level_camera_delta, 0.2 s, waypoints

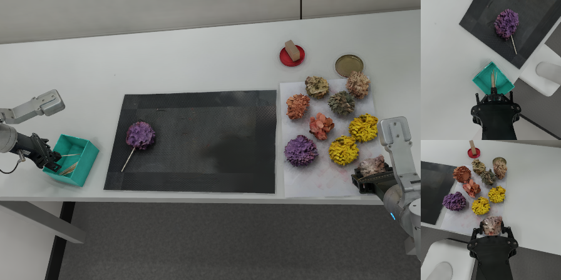R 175 804 307, -10 74 66, 99 0 16, 48. L -527 778 392, 20 97 13, 54 0 -84, 1. Camera 853, -17 88 45, 98 19 0

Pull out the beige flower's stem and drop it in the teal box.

R498518504499500501456 L502516500500501499499
